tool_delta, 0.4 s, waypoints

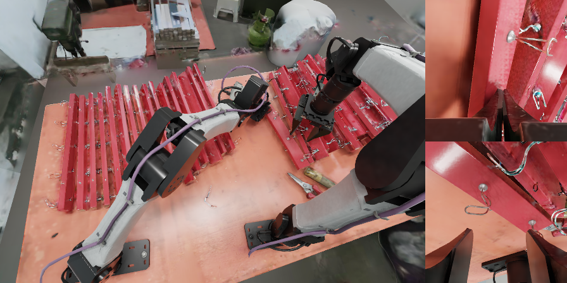R 307 456 249, 2 100 -5, 89 -4 -45, 50. L 243 517 385, 60 55 59, 38 -84 39, 0. Camera 553, 5 90 42, 100 -6 0

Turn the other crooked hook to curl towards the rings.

R510481504499498539501 L502471504510501501500
